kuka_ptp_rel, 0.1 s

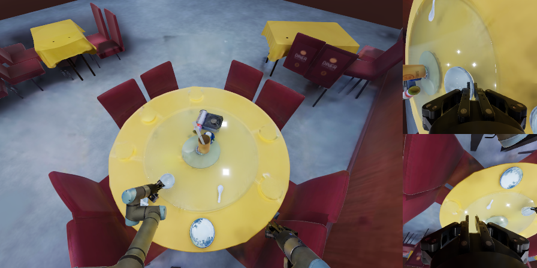R joints 45 -128 111 -95 -71 -41, 369 -303 407, 46 1 -89, -1 100 0, 19. L joints 94 -68 119 -166 -113 -51, 597 323 77, 42 -35 -84, -64 54 -55, 11. Camera 312 24 1224, 55 3 -83, 5 -100 0

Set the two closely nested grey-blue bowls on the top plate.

R: GRIP(19.7)
L: PTP_REL {A1 0.00, A2 -1.01, A3 -0.33, A4 1.44, A5 0.01, A6 0.00}
L: GRIP(0.0)
